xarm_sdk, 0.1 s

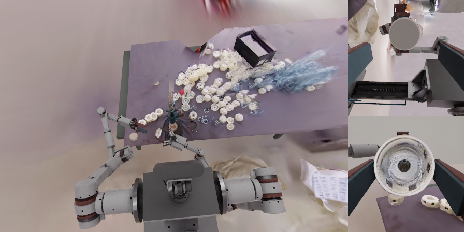R 431 99 163, 43 88 21, 90 -44 0, 65. L 465 182 169, -43 -90 -3, -1 -3 100, 77. Camera -90 12 1296, 50 -2 -87, -8 -100 -2
right.set_servo_cartesian([431.0, 98.7, 162.7, 0.7, -78.0, -116.5])
right.set_gripper_position(705)
left.set_servo_cartesian([464.7, 182.1, 169.0, 91.8, 0.0, -25.2])
left.set_gripper_position(832)

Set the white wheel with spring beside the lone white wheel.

right.set_servo_cartesian([440.9, 131.5, 172.2, -0.2, -72.2, -115.2])
right.set_gripper_position(262)
left.set_servo_cartesian([461.2, 173.6, 169.6, 89.8, -0.1, -25.2])
left.set_gripper_position(849)
